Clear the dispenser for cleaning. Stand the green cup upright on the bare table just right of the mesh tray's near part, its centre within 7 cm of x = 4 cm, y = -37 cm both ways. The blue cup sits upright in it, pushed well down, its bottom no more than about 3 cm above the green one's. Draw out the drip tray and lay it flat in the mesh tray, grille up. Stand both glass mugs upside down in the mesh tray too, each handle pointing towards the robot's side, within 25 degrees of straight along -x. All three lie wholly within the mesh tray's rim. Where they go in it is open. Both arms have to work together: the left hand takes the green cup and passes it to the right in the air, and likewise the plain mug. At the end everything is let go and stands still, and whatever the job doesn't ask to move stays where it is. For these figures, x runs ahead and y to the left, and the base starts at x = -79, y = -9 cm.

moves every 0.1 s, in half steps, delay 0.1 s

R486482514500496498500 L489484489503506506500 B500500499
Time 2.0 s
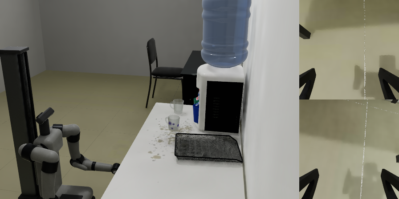C520 R472850617572566480491481402089e356797641 L489852754574567503485521403090e372797761

R469468524500494498500 L483460476506512511500
R449452541500490498500 L470436460508522517500
R434454553500486500500 L463426452511526521500
R431448556500486498500 L464416454511528521500
R430446554498486498500 L464416456511528521500
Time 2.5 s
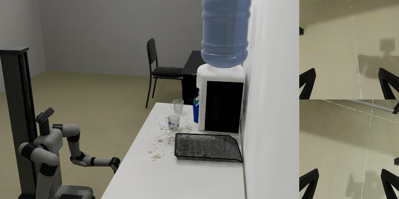C520 R464836626576563486498480402089e344799639 L479843747561579498467523408090e372794768

R432444553498486498500 L462418457513526522500
R432444553500486498500e437498494 L462418457513526522500
R432444553500486498500e441496496 L466414454511528521500
R435444555500486500500 L466414456511528521500
R452454547502480500500 L464416456511526521500
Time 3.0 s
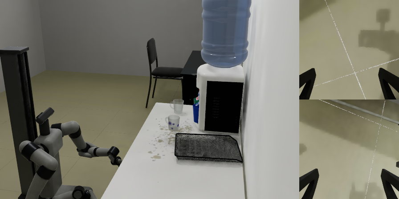C520 R448819642580560496510480403089e329797635 L467825734539592493441519421090e383782777

R464466517494488501500e496378390 L486442486511514511500
R471474498490500503500e485428482 L507464507508502499500
R474470520500492498500 L489452489507510507500
R475468524502494498500 L479460481505512509500
R478474503494504503500 L503462490
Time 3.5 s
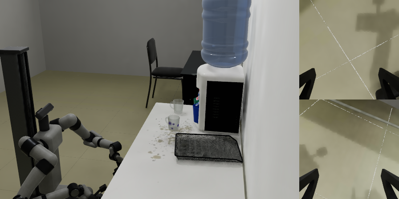C520 R440812648581558503519479404089e325777618 L460816729527596495429516431090e392762781

R482458515500494498500 L493440493505510507500
R480460519502494500500 L482448488505512509500
R480470503495502505500 L503456494
R482456518502494498500 L489442489503510508500
R478460519502494500500 L480454487503512510500
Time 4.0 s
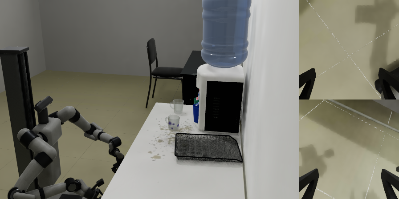C520 R436805652582558504521477405089e323764617 L457808727521598496424514436090e395746780

R480470501495502505500 L503460492
R489448510500494500500 L497434510502508502500e512396513
R487452512502496500500 L486442504503510504500e513396510
R488464498496502503500 L511454507
R495446509502494498500 L502432514504508499500
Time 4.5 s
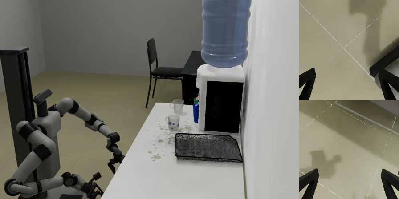C520 R432796655581558508526477406089e322750615 L452800727514599497419510443090e397727782

R487454512500496502500 L489444506503510504500
R490466499497502504500 L502462502
R500446502500496500500 L502436518499506496500
R494452503500498502500 L494448517e500406514
R500434502500492502500 L494422533500508498500e497378525
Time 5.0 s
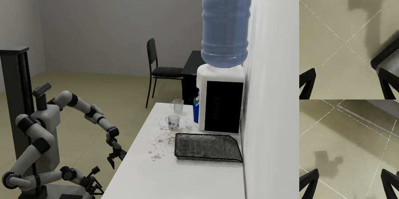C520 R430787657580559511529478407089e321739614 L450791730512599497416508447090e397712784

R498442502500500502500 L503436524
R504428499500494500500 L500414532500508498500
R496444503500500502500 L500440516500506498500
R502432500498492502500 L493424535502508498500
R500444502498500502500 L500440518499506496500
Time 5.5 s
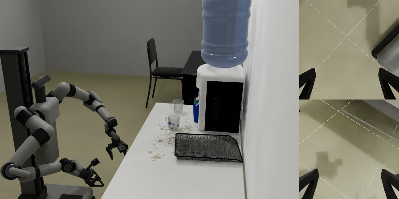C520 R430774659578560515533479408089e324724611 L447778737511599497413508451090e395691789

R506430499500494500500 L491424536500508498500
R498444502500500500500 L500442518499506496500
R502432500500492502500 L491424536502508500500
R498446502500498502500 L500440518500508498500
R504430499500494502500 L493424535500508498500
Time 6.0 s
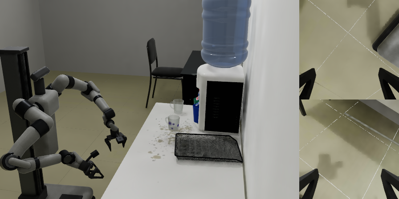C520 R430762660577561519537480409089e326709609 L445765744510599496411508456090e391673793

R500446502500498502500 L500442518499506496500
R506428497498494500500 L491424536500508500500
R500446500498500500500 L498442516498508498500
R504428499500494500500 L493424535502508498500
R498446502500500502500 L500440518499508496500
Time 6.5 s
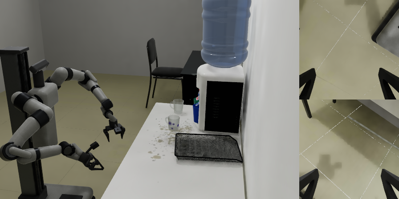C520 R429749662575562522542481411089e330693605 L442753752509599495408507461090e387655797

R504428497500494502500 L488426534500508500500
R500446502500498500500 L495442519500506498500
R502428500498496500500 L490426534502508500500
R503412506503490504500 L489404540500514498500
R504426497498498500500 L492424531500508498500
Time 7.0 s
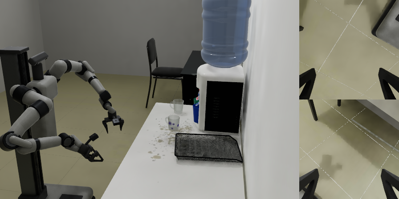C520 R428736664572564527547484413089e333677603 L439739759508599494406506466090e382638800

R509416493495500497500 L502418540499504496500
R491412509505496503500 L492408542496508499500
R494398501504494501500 L496396573496500497500
R507388491501496496500 L513394579491494491500
R498408498504496499500 L523408584485484490500
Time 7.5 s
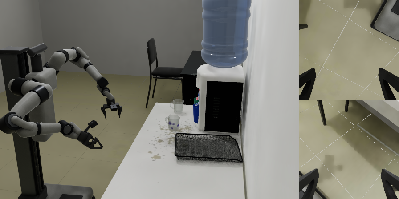C520 R427716666569564534553488416089e339651598 L437720772510599490405506469090e372617804

R501422492502498498500 L533422592483476490500
R505438493503498495500 L532444584485476490500
R501452494504498497500 L527458565485478492500
R499462496504496499500 L525464553487482492500
R498464498504496499500 L529462551487482492500
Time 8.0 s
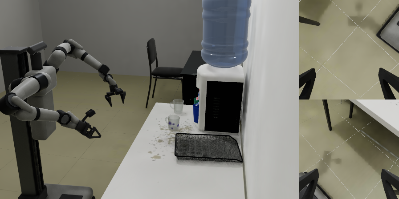C520 R426701667568562539556491417089e342628598 L445704791521595479414508450090e362605805

R498460498506498497500 L526464555485480492500
R496462499506498499500 L526464555485482492500
R499462496504498499500 L524464555487482492500
R497460496506498499500 L528462555487480492500
R498462498506498499500 L528464555485482492500
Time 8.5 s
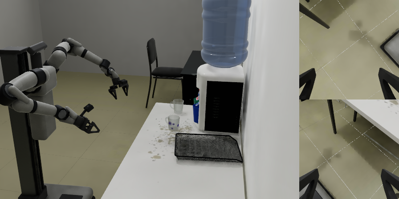C520 R424693667567560544558495419089e339618599 L451696806532590472425507434090e361604805

R497464496504498499500 L525466551487484492500
R500468498504498497500 L520474542489486493500
R499474496504498497500 L518478530489488495500
R500478498 L518480526491490495500
R498482498504500501500 L515482518494494497500
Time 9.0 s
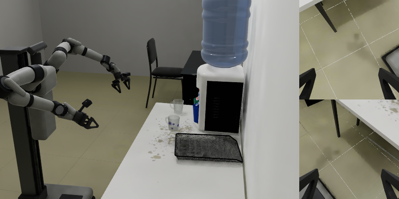C520 R423686668566558548560497420089e335610601 L456688819542585469437503423090e361604805

R500484498 L513488508494496497500
R501488496 L513488504494498497500
R500490498 L511492505496498497500
R500490498502500500500 L511490505496498497500
R500490498 L511490505
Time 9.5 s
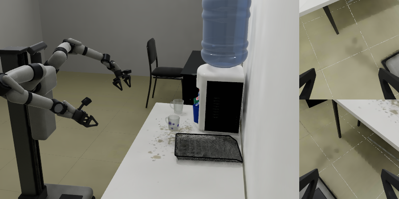C520 R422683668566557549560499420089e333608602 L458686823545583468441501419090e362604805

R502488498 L511490505496498497500
R500490498502500500500e496484513 L510492501
R502494498e497486510 L508496497
R514488496 L507496493
R512484502 L507496491
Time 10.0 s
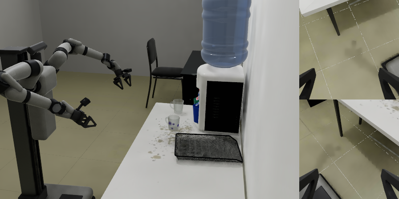C520 R420683667565558549560500420089e332606604 L459685825547582468443501418090e363605805

R504494499 L505496493
R504496499 L505496493
L503496496
L502496498
hold
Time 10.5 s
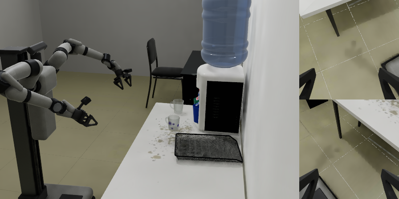C520 R421682668566557549560499420089e332605604 L459685825547582467442500418090e363605805

hold
B505498500
B510497500
B514495500
B517494500
B518494500
B518494501
B518494501
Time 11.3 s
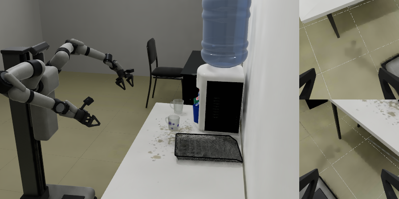C520 R426682666566557550561500420089e336605602 L463685823547582467442500419090e367605803

B518493500
B518493500
B518493500
B518494501
B518494501
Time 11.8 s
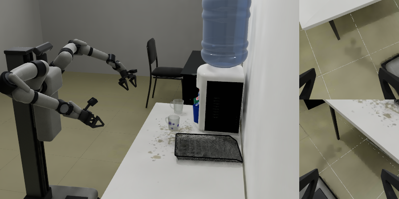C520 R431682663566557550561500420089e342605599 L469685820547582467442500419090e373605800

B518494500
B518493500
B518493501
B518493501
B518493500
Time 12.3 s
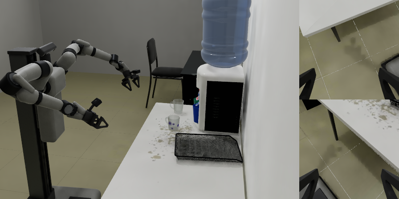C520 R437682661566557550561500420089e348605597 L475685817547582467442500418090e379605798

B518494500
B518494501
B518494501
B518494501
B518493501
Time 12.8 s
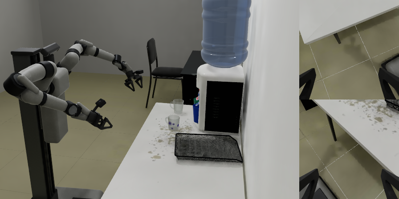C520 R443682658565557550561500421089e354605594 L480685815547582467442500418090e384605795

B518493500
B518493500
B518493501
B518494501
B518494501
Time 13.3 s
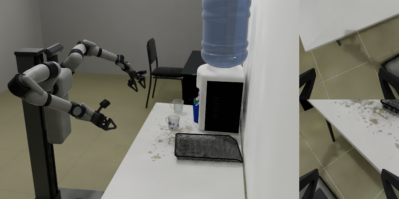C520 R449682655565557550561500421089e359605591 L486685812547582467442500418090e390605792

B518494500
B518493500
B518493501
B518493501
B518494500
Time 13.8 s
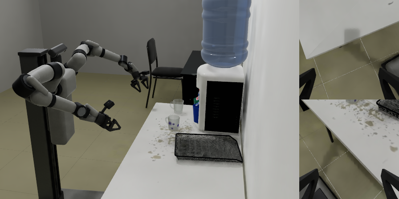C520 R454682653565557550561500421089e365605589 L491685810547582467442500418090e395605790

B518494500
B518494501
B518493501
B518493501
B518493500
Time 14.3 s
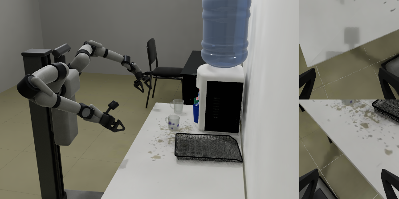C520 R460682650565557550561500421089e371605586 L497685807547582467443500418090e401605787

B518493500
B518494500
B518494501
B518494501
B518493501
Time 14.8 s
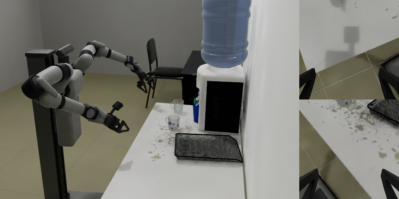C520 R466682648565557550561500421089e377605583 L502685805547582467443500418090e406605785

B518493501
B518493500
B518494500
B518494501
B518494501
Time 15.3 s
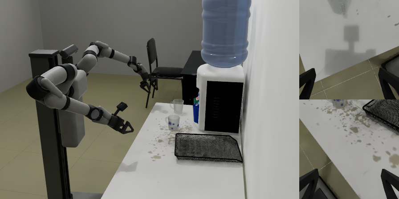C520 R471682645565557550561500421089e383605581 L508685802547582467443500418090e412605782

B518493500
B518493501
B518493501
B518493500
B518494500
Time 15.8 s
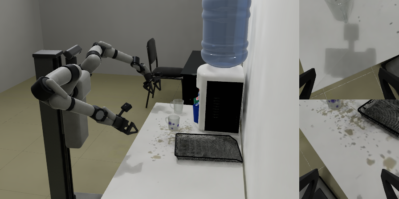C520 R477682643565557550561500421089e389605578 L513685800547582467443500418090e417605779

B518494500
B518494501
B517493501
B517493501
B518493501
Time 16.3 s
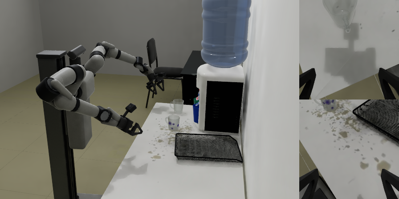C520 R483682640565557550561500421089e394605576 L519685798547582467443500418090e423605777

B518494501
B518494500
B518494500
B518493501
B518493501
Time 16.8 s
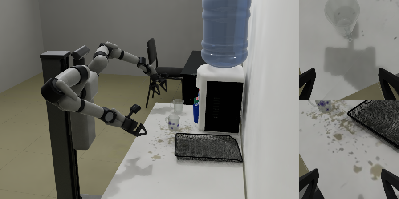C520 R489682638565557550562500421089e400605573 L524685795547582467443500418090e428605774

B518493500
B518493500
B518494501
B518494501
B518494501
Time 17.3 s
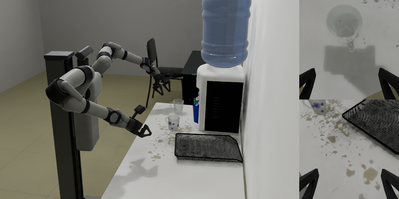C520 R494682635565557551562500421089e406605570 L530685793547582467443500418090e434605772

B518494501
B518493500
B518493500
B518493501
B518493500
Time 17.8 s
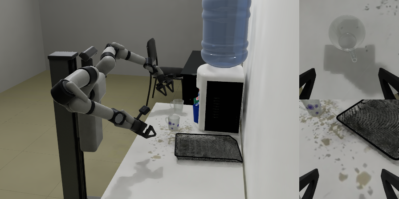C520 R500682633565557551562500421089e412605568 L535685790548582468443500418090e440605769

B518494500
B518494501
B518494501
B518493500
B518493500
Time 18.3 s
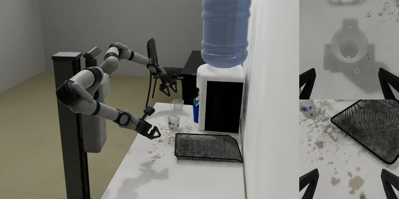C520 R506682630565557551562500421089e418605565 L541685788548582468443500418090e445605767

B518493501
B513495501
B508497500
hold
hold
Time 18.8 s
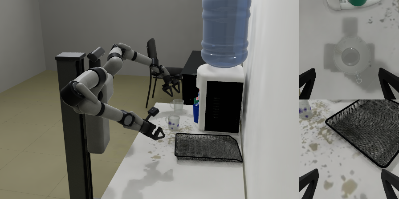C520 R510682628565557551562500421089e422605563 L545685786548582468443500418090e450605765

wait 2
L501522490500496500500
L502548480500494502500
L515564472
L526568467
L522542479
